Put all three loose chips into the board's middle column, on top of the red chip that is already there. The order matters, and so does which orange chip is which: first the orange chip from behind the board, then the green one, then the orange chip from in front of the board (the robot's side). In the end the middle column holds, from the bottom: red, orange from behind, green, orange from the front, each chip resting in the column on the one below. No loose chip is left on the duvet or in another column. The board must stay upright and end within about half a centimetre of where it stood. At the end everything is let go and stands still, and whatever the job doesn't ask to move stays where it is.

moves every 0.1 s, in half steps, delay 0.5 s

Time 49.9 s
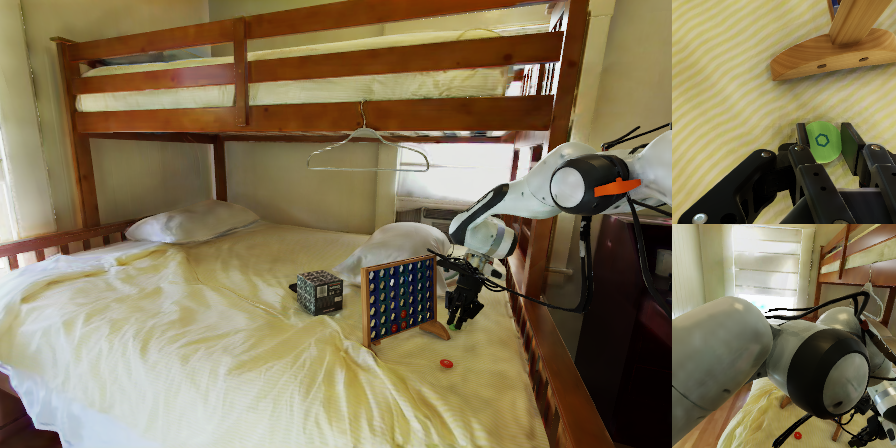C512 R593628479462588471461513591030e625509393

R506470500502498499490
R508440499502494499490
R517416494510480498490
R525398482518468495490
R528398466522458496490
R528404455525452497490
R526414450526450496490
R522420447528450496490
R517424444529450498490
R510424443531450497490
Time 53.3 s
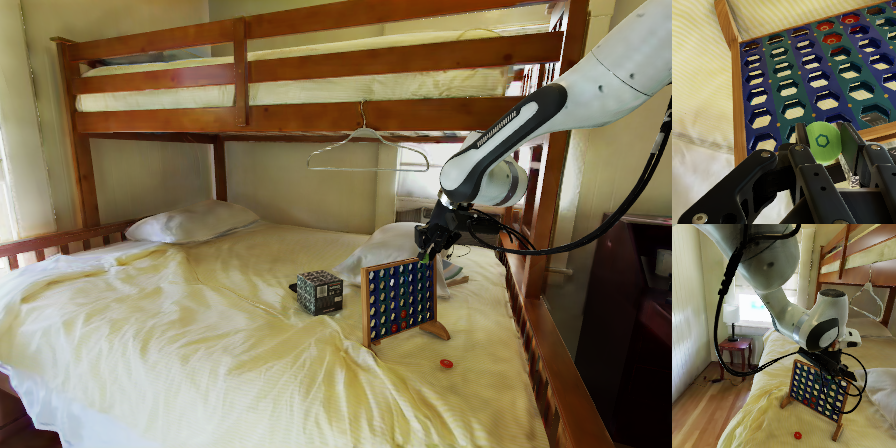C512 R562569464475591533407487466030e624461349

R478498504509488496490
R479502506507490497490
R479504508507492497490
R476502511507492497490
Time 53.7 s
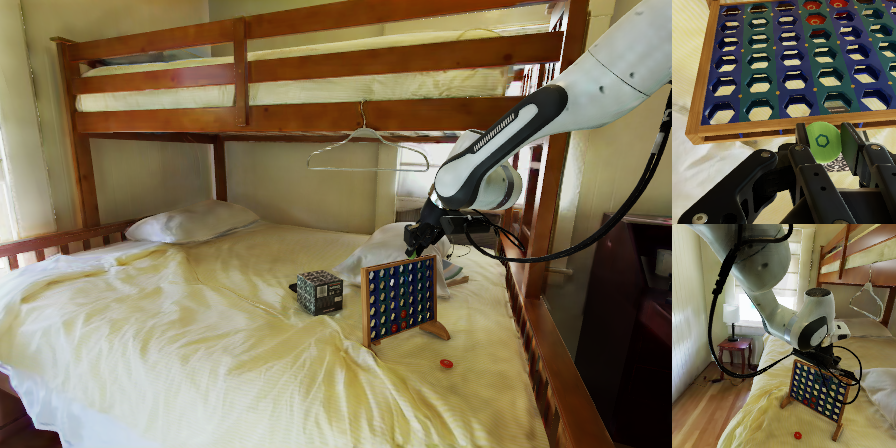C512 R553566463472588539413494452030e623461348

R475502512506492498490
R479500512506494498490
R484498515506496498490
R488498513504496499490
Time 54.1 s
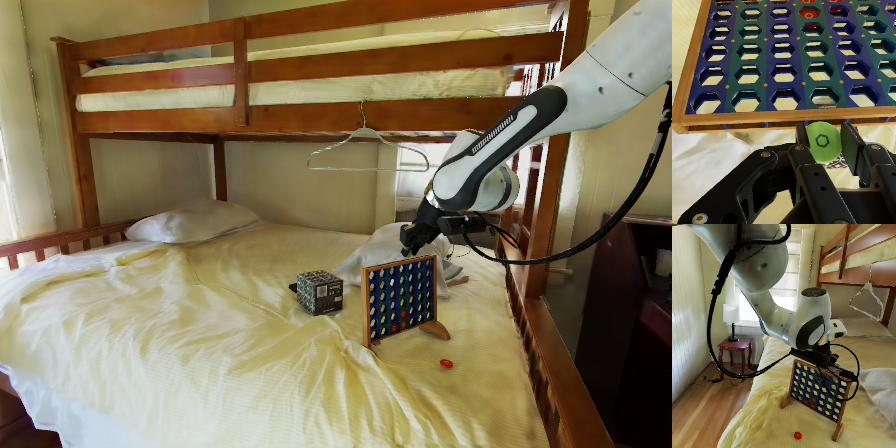C512 R551566463471587540414495449030e622461348

R492498512
R494498511
R494498511
R495498510
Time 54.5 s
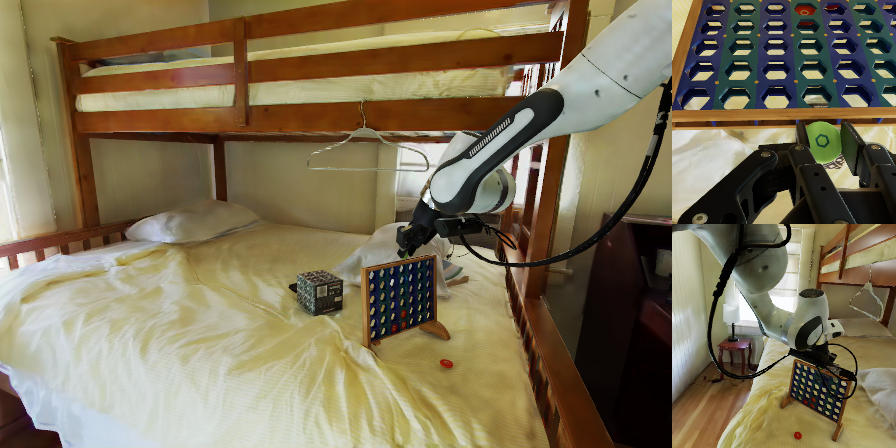C512 R548566462471587540416497446030e621461348

R497500508
R498500505
hold
hold
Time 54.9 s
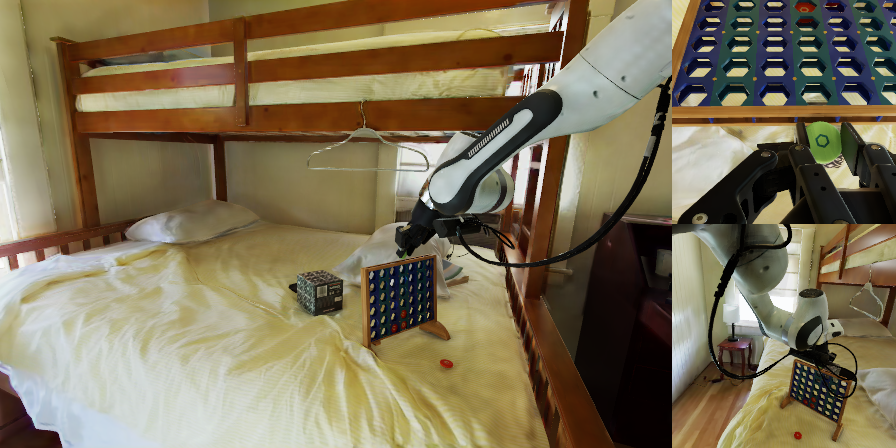C512 R548566463471587540416497446030e621462349

hold
hold
hold
R502506499
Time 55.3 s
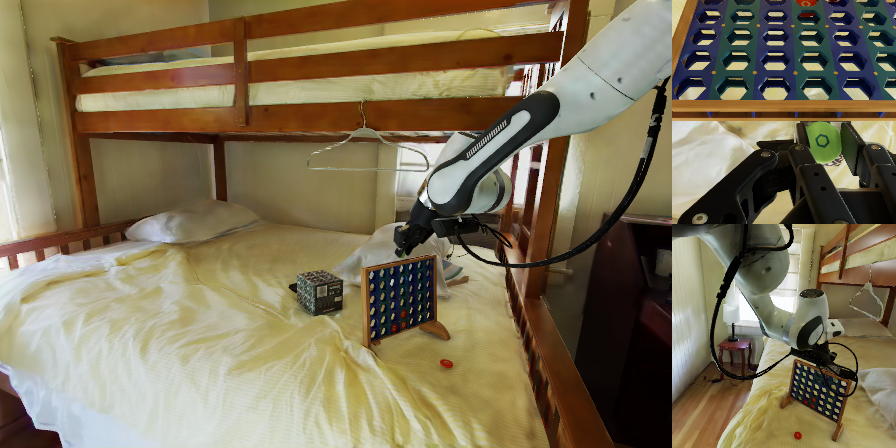C512 R547566464471586541416498445030e620462350

R502512499
R501512497
R501510497
R501506497
R501504497
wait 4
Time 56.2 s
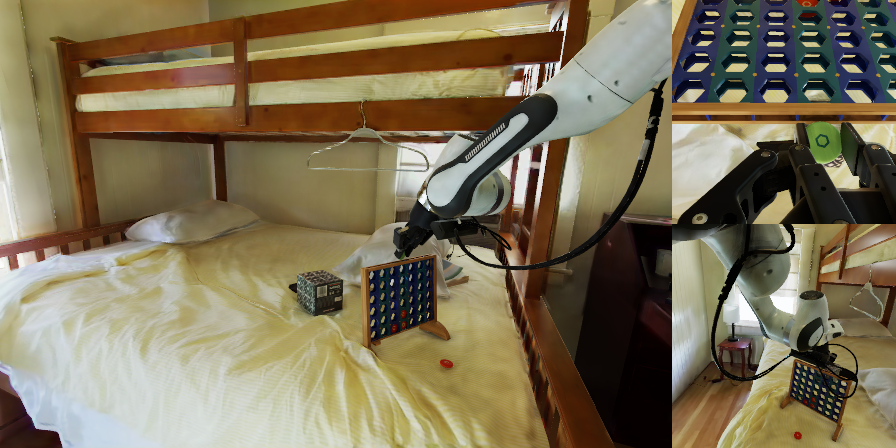C512 R547567464471586541416498445030e620463350

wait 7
R502504499
R501510497
R501510497
R500508500
R498504501
hold
hold
hold
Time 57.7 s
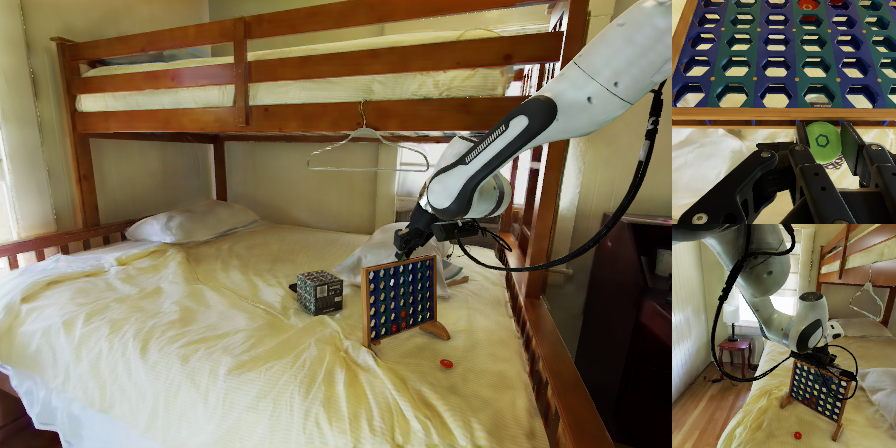C512 R547568464471586541417498445030e620463351

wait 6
R499498503500500500527
R499498503500500500527
R499498503500500500527
R499498503500500500520
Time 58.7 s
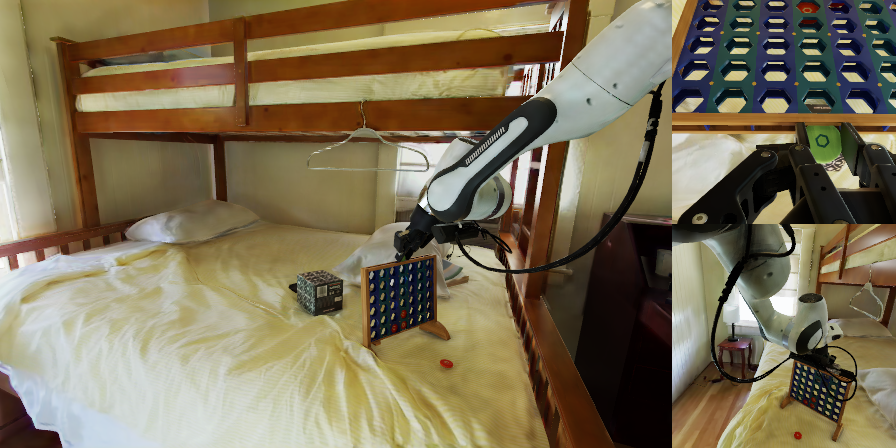C512 R547569464471586541417498445030e620463351

R499498503500500500511
hold
hold
hold
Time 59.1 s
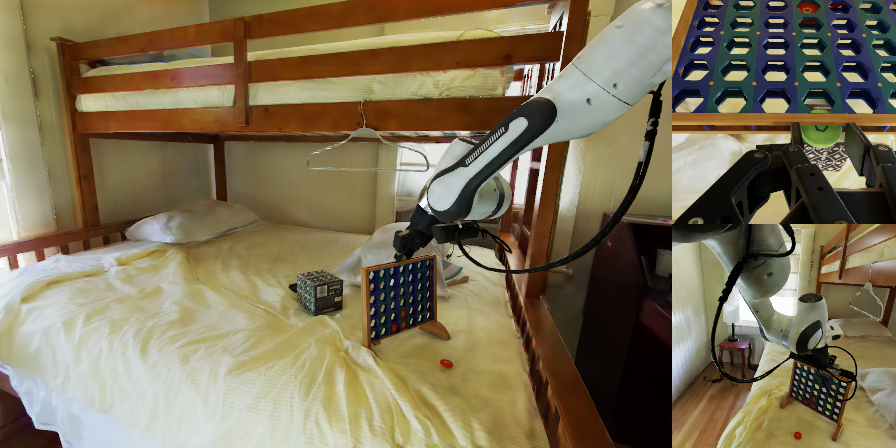C512 R547569464471586541417498445042e620463351

hold
hold
hold
hold
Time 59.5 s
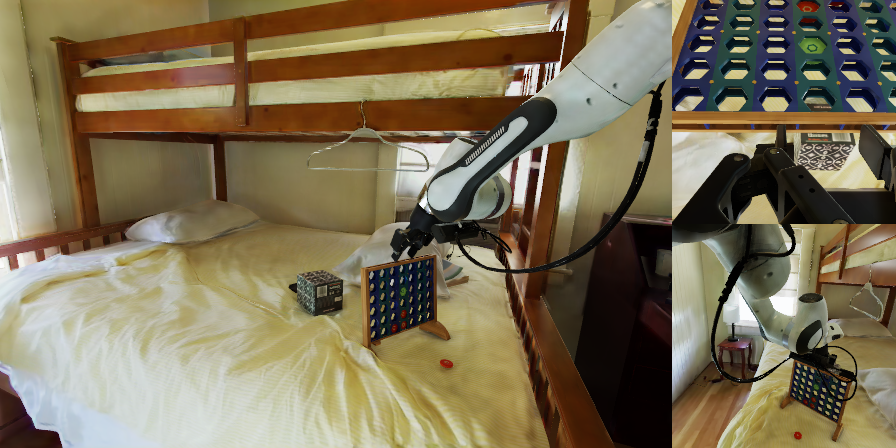C512 R547569464471586541417498445058e620463351

hold
hold
hold
hold
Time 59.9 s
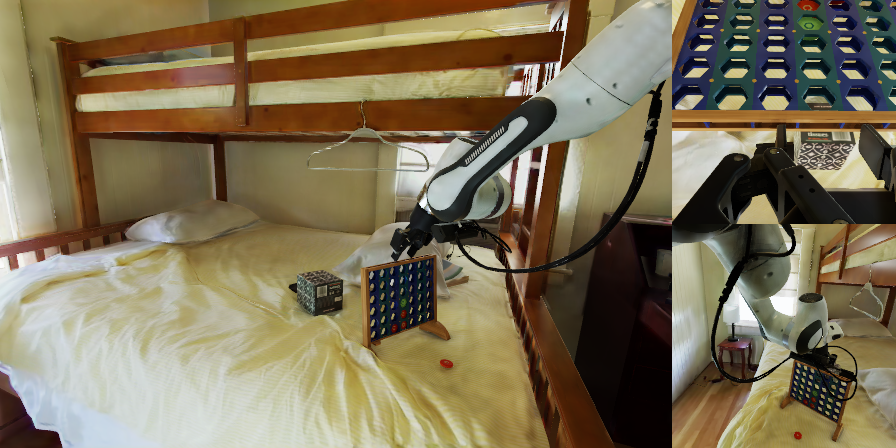C512 R547569464471586541417498445058e620463351

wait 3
R519504482494504500500
R537506467487508501500
R548518456474516499500
R551526448464522501500
R548526445458526501500
R540526448455530500500
R533526453453532501500
R529528459453534501500
R527532464453534501500
R527538470454534498500
